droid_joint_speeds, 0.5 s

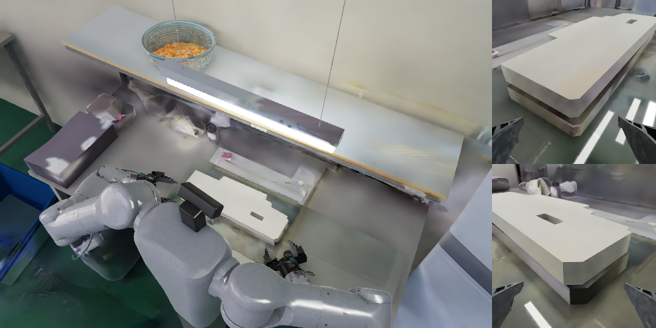R joints -22 -37 -50 -102 54 -41 -19, 328 -64 40, 56 78 -30, 81 -58 0, 82. L joints -48 45 66 -78 -35 -21 -64, 265 383 36, 64 -65 -41, -71 -70 -1, 82. Camera -257 -386 1325, 49 39 -78, 62 -78 0

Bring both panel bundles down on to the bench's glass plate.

[0.18, 0.44, 0.01, -0.28, -0.06, 0.15, 0.26, 0.01, 0.27, -0.03, -0.33, -0.11, -0.15, 0.06, -0.15, 0.00]
